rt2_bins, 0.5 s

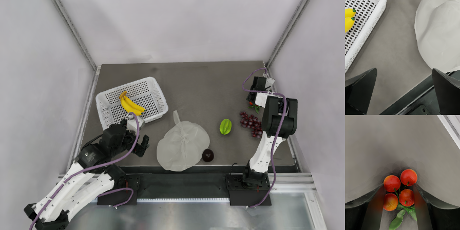R 457 -442 23, 55 -47 -69, -61 -79 6, 43. L 155 185 187, 64 -49 -60, -61 -79 0, 87. Camera -163 18 963, 49 3 -87, 0 -100 -3

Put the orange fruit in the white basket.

0 127 155 177 127 122 150 255 128 128 128 128 128 128 0
